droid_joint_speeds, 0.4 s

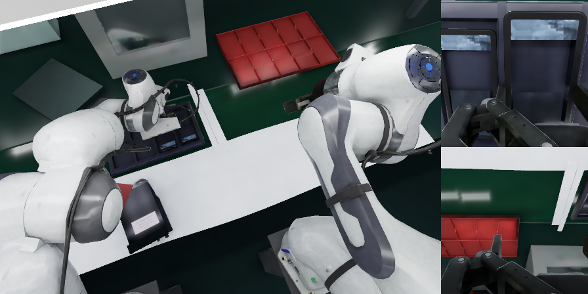R joints -22 -62 7 -159 18 124 -25, 350 -359 393, 47 0 -88, 0 100 0, 88. L joints -21 35 -2 -104 -1 139 -25, 594 36 47, -1 -4 -100, -1 100 -4, 76. Camera 65 -22 957, 38 -14 -91, -34 -94 0

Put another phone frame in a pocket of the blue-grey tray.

[0.00, 0.00, 0.00, 0.00, 0.00, 0.00, 0.00, 0.00, 0.03, 0.00, -0.04, 0.01, 0.07, 0.00, -0.06, 0.44]
